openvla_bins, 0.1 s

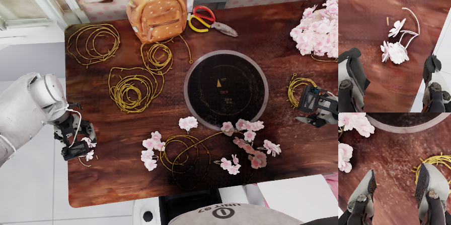R 417 -9 815, -46 -2 89, 37 -92 17, 56. L -288 96 850, 18 60 78, -93 37 -7, 78. Camera 930, 0 -18 -98

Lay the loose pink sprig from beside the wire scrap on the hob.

128 128 128 128 128 128 118 128 128 128 128 128 128 166
